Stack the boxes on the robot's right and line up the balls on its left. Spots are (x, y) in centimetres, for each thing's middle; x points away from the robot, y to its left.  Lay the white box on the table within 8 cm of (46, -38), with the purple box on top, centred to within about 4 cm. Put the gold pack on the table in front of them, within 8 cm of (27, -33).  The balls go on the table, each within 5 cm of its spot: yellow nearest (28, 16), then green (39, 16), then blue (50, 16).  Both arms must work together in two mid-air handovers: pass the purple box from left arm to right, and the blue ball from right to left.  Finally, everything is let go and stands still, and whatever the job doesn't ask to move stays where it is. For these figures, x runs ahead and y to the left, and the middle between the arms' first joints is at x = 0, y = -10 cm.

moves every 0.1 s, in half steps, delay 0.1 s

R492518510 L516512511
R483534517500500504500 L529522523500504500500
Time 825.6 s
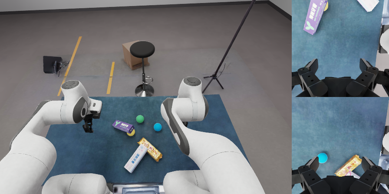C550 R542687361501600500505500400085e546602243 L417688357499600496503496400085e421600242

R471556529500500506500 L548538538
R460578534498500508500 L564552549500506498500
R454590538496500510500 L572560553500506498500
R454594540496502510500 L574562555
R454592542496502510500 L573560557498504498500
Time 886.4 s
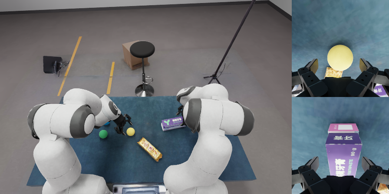C550 R554746397461592493520501402085e555605321 L460750378546585474546501589084e424605319

R476428449491516484500 L510524500506500504500
R455446430489522479500 L510522500506498506500
R436464417487526473500 L512524501506498506500
R428476415487528469500 L514524499506500506500
R426482417489530467500 L514526497506500504500
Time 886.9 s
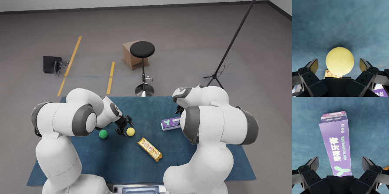C550 R548736393468594493507495400085e550599310 L461753377546585475546501589084e425606321

R430484419491530468500 L512526497506500504500
R434484421493532468500 L510526498504500504500
R437484423495532468500 L510526498504500506500
R439484425495532468500 L508520500506500506500
R439484427495532468500 L508516504506500506500
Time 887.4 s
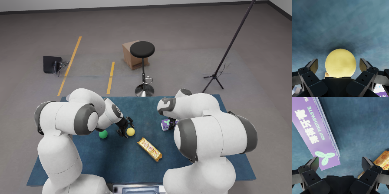C550 R532735381482598491488489401085e544595300 L463756376546585474546502589084e426608323

R441484429496532466500 L508510504506500504500
R441484429496532466500 L506508506506498504500
R441486429495532468500 L506508506506498504460
R443486429495532468500 L504508506506500504460
R445486427493532468500 L504506502504500504460
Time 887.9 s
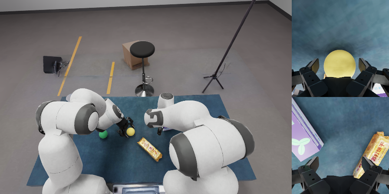C550 R517734371497599489468489406085e539594292 L463757376546585476546501589076e426608323

R449486428494532466500 L502506498502500504460
R453486432494532466500 L500504498500500502460
R457484440493530468500 L498502496500498502460
R464484450493526470500 L498502496500498502460
R470486461495524472500 L498502496500498502460
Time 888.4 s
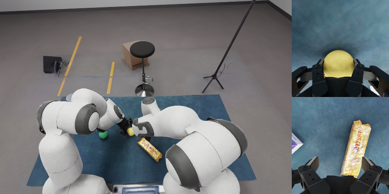C550 R503734359510598484450491414085e535594289 L464758377545586477546500589049e426608324

R475490467495522474500 L498500496500498500460
R479496471495520476500 L498500496
R485500475495516480500 L498500496
R489504479495514480500 L498500496
R493506484495512482500 L498498496
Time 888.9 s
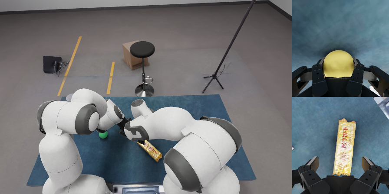C550 R496733353517597480440494420085e534594289 L464758377545587477545500589049e426608324

R495506486497510482500 L498498496
R499508488497510484500 L498498496
R502510490497510484500 L498498496
R506512492497508484500
R508514494497508484500
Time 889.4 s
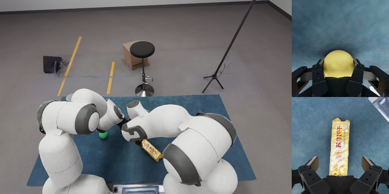C550 R493735351519596478436495424085e533595293 L464758377545586477545500589049e426608323

R510514496497508484500
R512516497497508484500
R512510499499506484500
R514504499499504486500
R514500501501504486500
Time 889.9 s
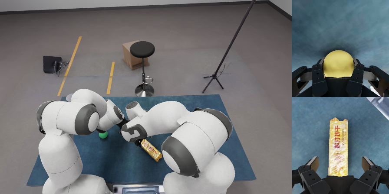C550 R493738350521595475433496426085e533596298 L464758376545586477545500589049e426608323

R514496501501502488500
R516494501501502488500
R516494499501502488500
R512496499500502490500
R508498500500500494500
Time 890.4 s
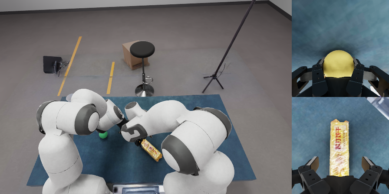C550 R494738350524594475432498427085e532596299 L464758376545586477545500589049e426608323

R504500500
hold
hold
hold
hold
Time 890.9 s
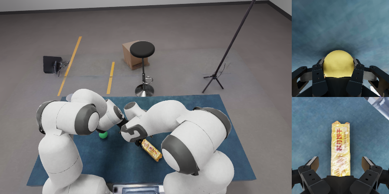C550 R494738350526593475432500427085e532596299 L464758376545586477545500589049e426608323

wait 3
L500476502
L500454502
L488430493500510502490
L477410481500518504490
L473414475500518504490
R502518498 L456426462500522504490
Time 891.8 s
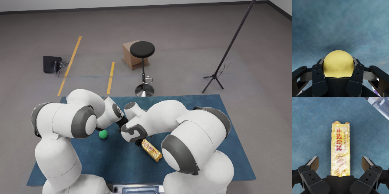C550 R494738350526593475432500427085e532596300 L462751377543587477550498586049e426605318

R504538496 L440442449500526506490
R506554492 L427462439500530506490
R504566490 L419476436502532506490
R505568488 L417484434502534504490
R505564486 L417488434504534504490
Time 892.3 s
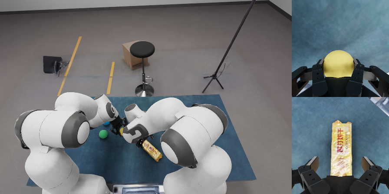C550 R496744350528593475433500426085e532598304 L451743369536589472564498577049e423599308

R505554488 L419488434504534504490
R505544488 L419486436504534504490
R504536490504502504500 L421486436504536506490
R502532492504502504500 L421486438504536506490
R502528492506502504500 L421486438504534504490
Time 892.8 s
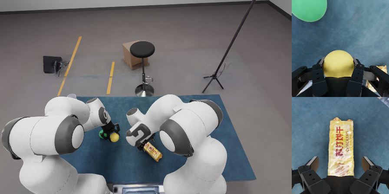C550 R497752348528592473433499426085e532600312 L436744359526591469579498561049e421597301

R502526492506502502500 L419488440504534504490
R502526492506502502500 L423494442506532504490
R500526492504502504500 L424500446506532504490
R500526492504502504500 L438510457506528504490
R502526492504502504500 L446518465508526504490
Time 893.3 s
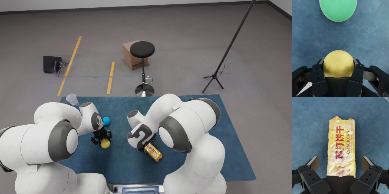C550 R498755347528592474433500426085e531602315 L422744348518592466590499544049e419595294

R500520494504502504500 L459526476506522504490
R498514494504502504500 L467530482506520504490
R496510496506502504500 L476532491504514504490
R496506498506502504500 L482534497504510504490
R496506498506502504460 L486534501502506504490
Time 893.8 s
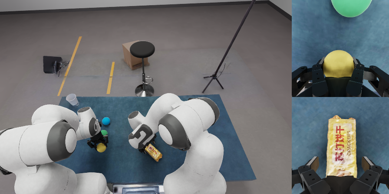C550 R499758346528592474433499426085e531603317 L416748343513594467595499533049e418595294

R498504496504502502460 L488534503
R500502496502502502460 L488530505
R502500498502502500460 L490530506
R502498500502500500460 L492528508
R502496502500500500460 L492528508
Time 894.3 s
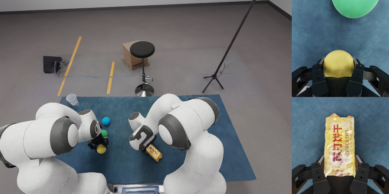C550 R498759346526593475432500427050e531603317 L415753343511594468595499531049e418596299

R500496502500500500460 L492528508
R502496502500500500460 L494528510
R502496502500500500460 L494522510
R502496502500500500460 L493516512
R500496502 L495510514
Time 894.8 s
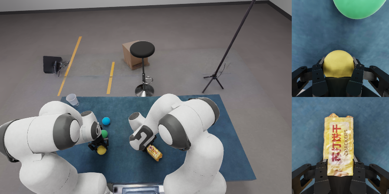C550 R498759346526593475432500427041e531603317 L415756342511594467595500531049e417597302

L495508514
L495506514
L495506514
L495506512
L496506508
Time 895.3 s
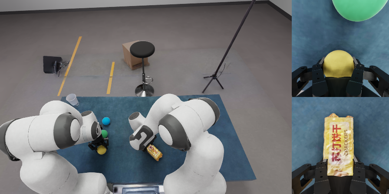C550 R498758346526593476432500427041e531603316 L415757343511594468595500531049e417598303

L498504504
hold
hold
hold
hold
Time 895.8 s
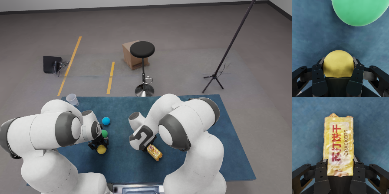C550 R498758346526593476432500427041e531603316 L414757344511594467595500531049e417598305

hold
hold
hold
R500476498 L500500498500500500536
R500452498 L500500498500500500536
R516428501 L500500498500500500536
